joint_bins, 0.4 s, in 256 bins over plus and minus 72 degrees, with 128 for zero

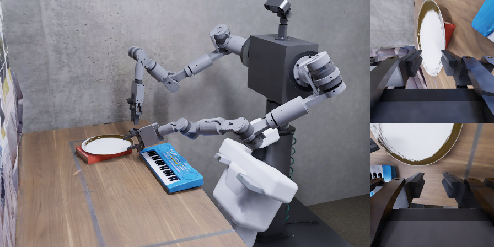R joints 147 -69 -86 -77 21 126 8, 558 -374 135, 14 1 -99, 8 -100 1, 36. L joints 30 108 -25 -30 -8 14 43, 633 -206 85, 55 -70 -45, -28 35 -89, 38. Camera 1032 1670 878, -33 -88 -34, -94 35 0

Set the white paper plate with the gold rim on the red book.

128 128 128 128 128 128 128 127 127 111 134 89 123 152 123 132
